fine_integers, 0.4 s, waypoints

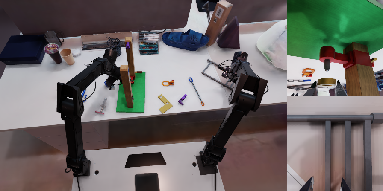R 427 -541 54, 37 -36 -86, -70 -71 0, 28. L 455 62 90, 23 -52 -82, 91 41 0, 19. Camera -145 8 863, 52 -3 -85, -8 -100 -2
42669,-54121,5395,26368,-10761,7332,2833,45455,6250,8973,14140,21815,-4429,1934

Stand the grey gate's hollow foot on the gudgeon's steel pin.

42684,-54133,5418,26365,-10768,7343,2926,46018,5069,8268,14123,21780,-4302,0
